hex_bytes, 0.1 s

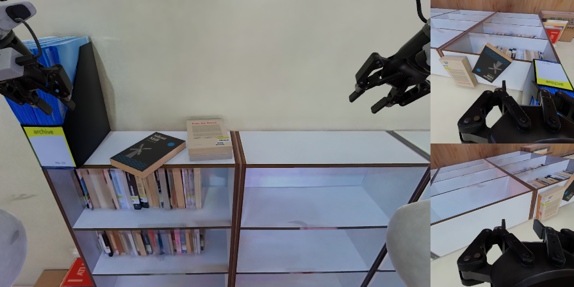R 337 180 500, -33 85 41, -91 -40 9, 58. L -349 195 494, 17 89 43, -98 20 -2, 52. Camera 715, 0 50 87, 100 -1 0

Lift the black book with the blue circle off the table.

80B81B85D74783588B57A81880289486B8377BE669
